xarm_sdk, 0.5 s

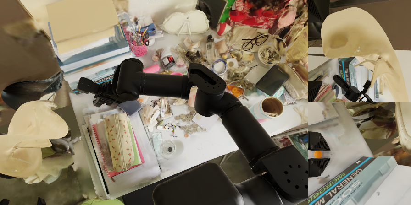R 540 157 19, 29 41 -87, 81 -59 -1, 14. L 260 452 217, 89 -36 -28, -36 -93 4, 108. Camera 168 38 991, 25 -11 -96, -41 -91 0
right.set_servo_cartesian([539.9, 156.8, 18.6, -179.4, -30.1, 53.4])
right.set_gripper_position(113)
left.set_servo_cartesian([260.2, 451.7, 216.9, 170.8, -73.8, -12.5])
left.set_gripper_position(850)

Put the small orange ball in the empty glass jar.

right.set_servo_cartesian([521.0, 133.4, 54.1, -179.5, -30.2, 53.5])
right.set_gripper_position(41)
